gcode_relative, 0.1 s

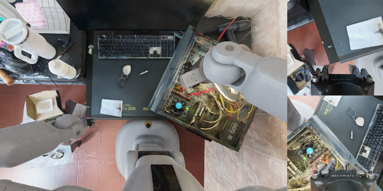R 408 -92 283, 6 13 -99, 91 41 11, 23. L 219 346 60, 5 6 -100, -33 -94 -7, 53. Camera 295 74 971, 5 -2 -100, 2 -100 2

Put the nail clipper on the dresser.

T1 G91 G1 X0.0 Y0.0 Z0.0 A0.0 B0.0 C0.0 S23.6
T2 G91 G1 X9.0 Y-11.1 Z3.4 A-0.4 B-0.4 C-2.2 S54.3
